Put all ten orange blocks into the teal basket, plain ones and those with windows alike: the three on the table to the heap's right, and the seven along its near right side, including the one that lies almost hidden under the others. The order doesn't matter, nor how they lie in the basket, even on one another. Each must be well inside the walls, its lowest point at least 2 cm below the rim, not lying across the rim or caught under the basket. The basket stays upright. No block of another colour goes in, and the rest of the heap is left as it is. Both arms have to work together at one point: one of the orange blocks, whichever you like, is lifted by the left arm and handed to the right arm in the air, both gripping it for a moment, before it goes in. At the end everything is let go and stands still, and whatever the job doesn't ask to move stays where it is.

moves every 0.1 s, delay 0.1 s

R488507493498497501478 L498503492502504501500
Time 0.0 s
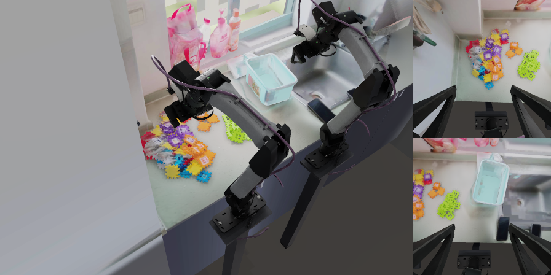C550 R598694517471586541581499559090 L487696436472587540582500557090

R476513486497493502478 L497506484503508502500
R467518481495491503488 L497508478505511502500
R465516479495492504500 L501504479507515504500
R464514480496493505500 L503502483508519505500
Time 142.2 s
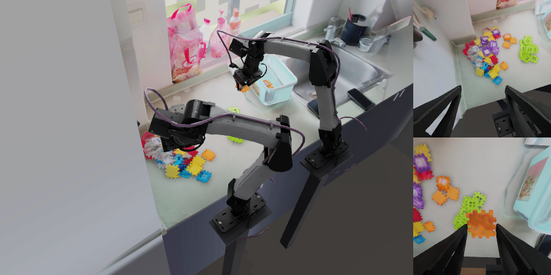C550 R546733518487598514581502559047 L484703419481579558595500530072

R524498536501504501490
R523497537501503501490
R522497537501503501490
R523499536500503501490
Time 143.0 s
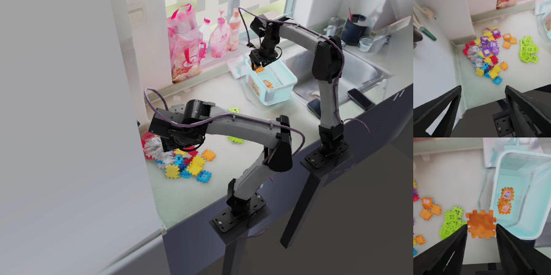C550 R563726543485596522587502549047 L484703419481579558595500530072

R524516537497503498490
R524516537497504498490
R523523536497504498490
R523530535497503498490
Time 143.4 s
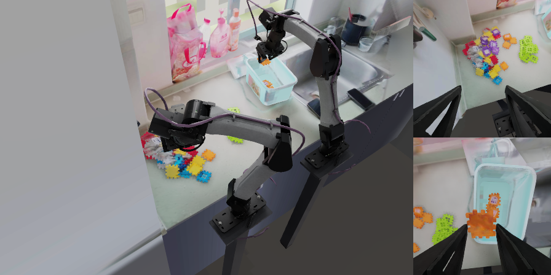C550 R572725555487596525590501544047 L484703419481579558595500530072

R522535532496503498490
R515544527497502499490
R508552522
R503558517
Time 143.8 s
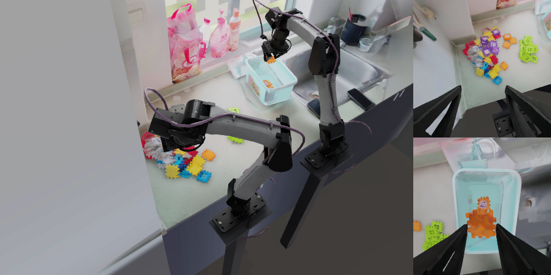C550 R579731563490597524592500539047 L484703419481579558595500530072

R499564512
R498565512
R498563510
R497551510
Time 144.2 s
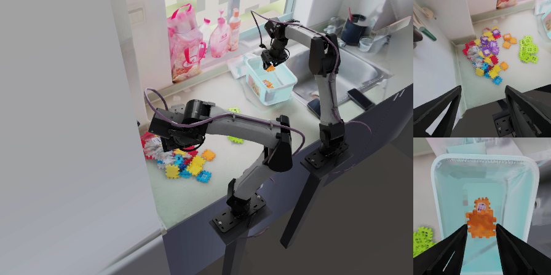C550 R580745564490597523592500540047 L484703419481579558595500530072

R497545510
R498542508
R499543505
R500543503
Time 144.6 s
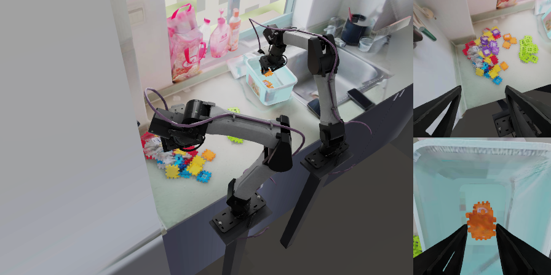C550 R579752566489596525591500540047 L484703419481579558595500530072

R500540502
R500536502
R501535501
R501535500497500500490
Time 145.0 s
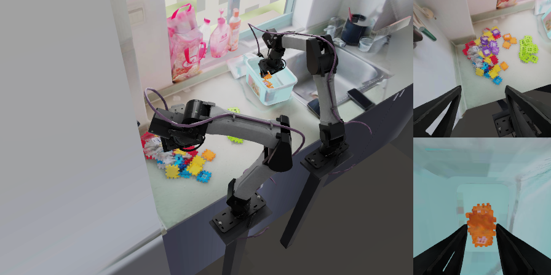C550 R579757567489596525591500540047 L484703419481579558595500530072

R502535498496500500490
R502535498496500500490
R502532498496501500490
R502529498496501499490
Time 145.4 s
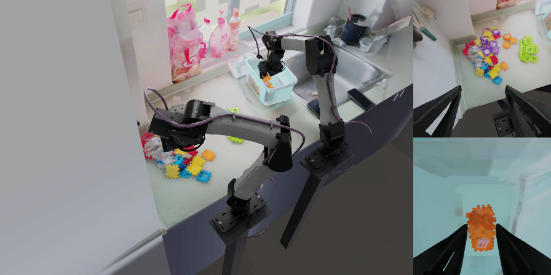C550 R579760567489596526591500541047 L484703419481579558595500530072

R503527498496501499490
R503527497496501499490
R503526497496501499490
R503526497496501499490
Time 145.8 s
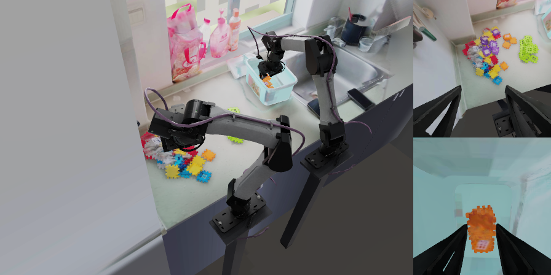C550 R579761568488596526591500541047 L484703419481579558595500530072

R503523497496501499490
R502514498
R501504500
hold
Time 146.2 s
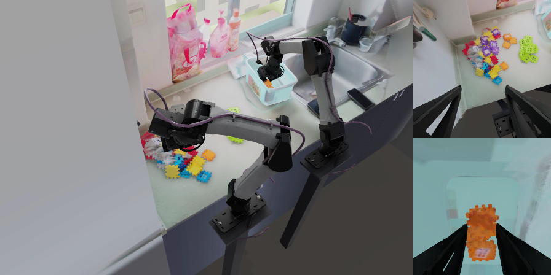C550 R579767566490597522591500540047 L484703419481579558595500530072

hold
hold
hold
hold
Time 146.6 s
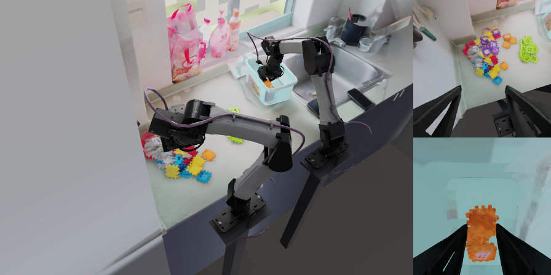C550 R579767567490597522591500540047 L484703419481579558595500530072

hold
R500499500500500500522
R500499500500500500522
R500499500500500500520
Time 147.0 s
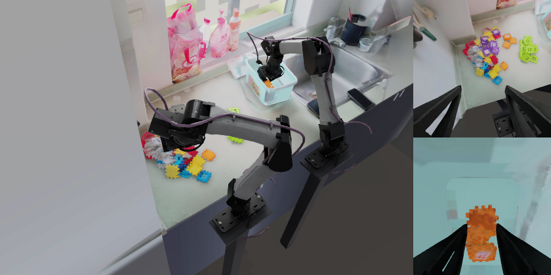C550 R579767567490597522592500540057 L484703419481579558595500530072

hold
R500498500
hold
R500475500
R500452500
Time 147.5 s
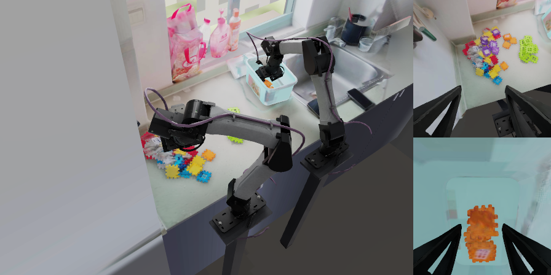C550 R579767566490597522592500540067 L484703419481579558595500530072

R499430501
R498415501
R493416484501495500500
R488425467499491499500
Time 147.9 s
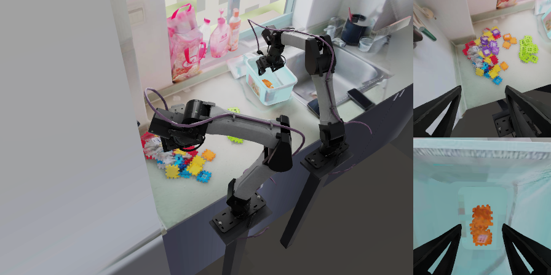C550 R578751569489596524592501540067 L484703419481579558595500530072

R482450454496486497500
R475469449496482496500
R473481452497481496500
R475489454498480496500
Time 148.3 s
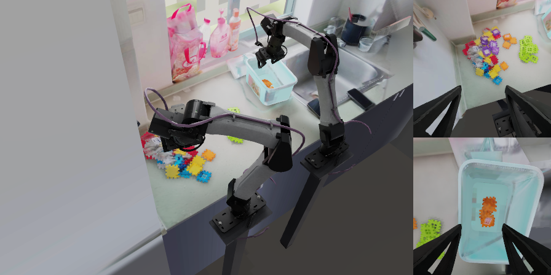C550 R574737559488597521587500549067 L484703419481579558595500530072

R476491456499479497500
R480490463500481497500
R478490463501479498500
R476490463501478498500
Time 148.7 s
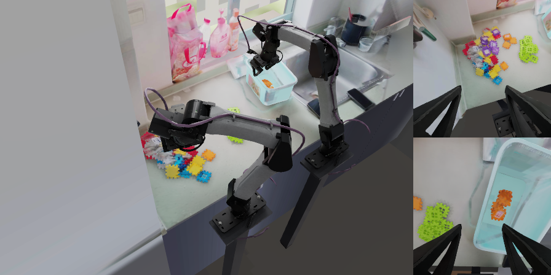C550 R567737546489598516577498564067 L484703419481579558595500530072

R480492467501481498500
R478493466501479498500
R478495464501478498500
R483494470501481498500
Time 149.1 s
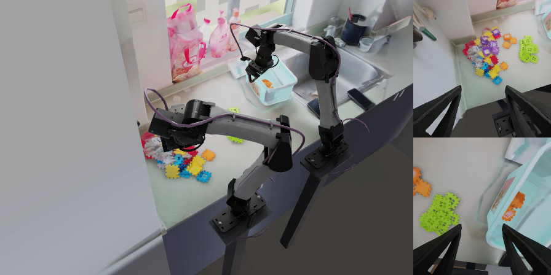C550 R560737536489599513564497577067 L484703419481579558595500530072

R480495469501479499500
R479496467502478499500
R484496472501481499500
R480498469502479499500
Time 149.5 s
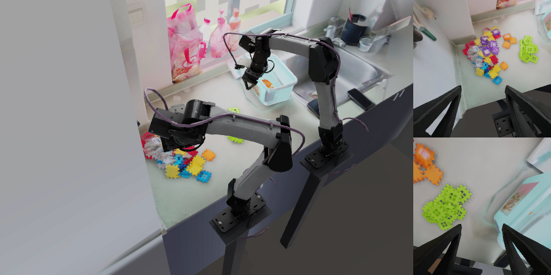C550 R555739527490599510548497587067 L484703419481579558595500530072

R479499469502478499500
R484498474502482499500
R481499470501479499500
R479500469502478499500
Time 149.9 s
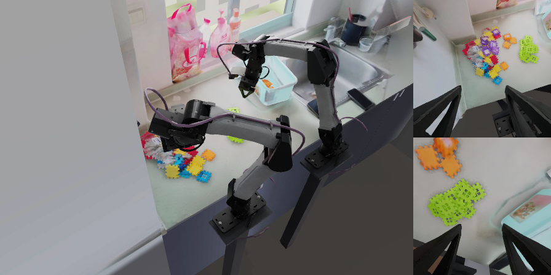C550 R549741518490599507532496595067 L484703419481579558595500530072

R485500476501482499500
R482502471501479498500
R481505469501478498500
R485504475501482498500
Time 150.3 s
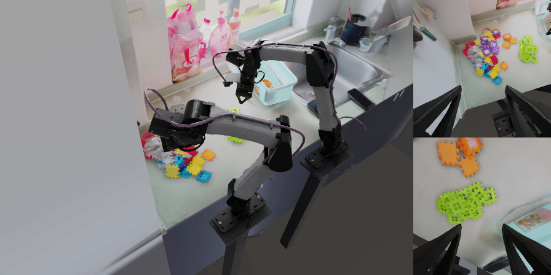C550 R544742510490599506514495599067 L484703419481579558595500530072

R482508470500480497500
R482512469500478496500
R486512476500482496500
R482513471500479496500
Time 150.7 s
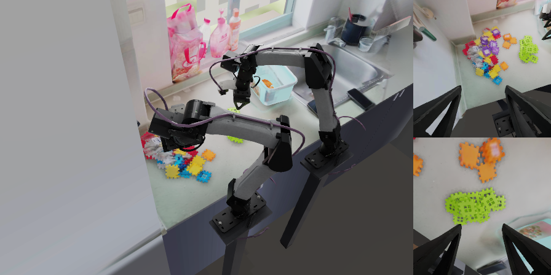C550 R539744502490599505496495600067 L484703419481579558595500530072

R480512470500478496500
R483509475500482497500
R480508471500480497500
R479508470501479497500
